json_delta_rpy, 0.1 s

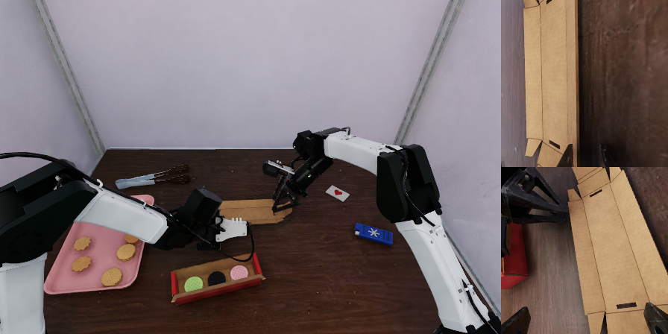R 400 -77 67, -28 70 -66, 88 -9 -47, 94. L 344 75 20, 61 -37 -70, -77 -3 -64, 22. Camera -161 -2 665, 77 0 -64, 0 -100 0

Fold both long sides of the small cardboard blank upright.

{"left": {"position": {"x": 2.5, "y": 0.4, "z": -1.1}, "rotation": {"roll": 0.0, "pitch": -0.2, "yaw": 0.0}}}
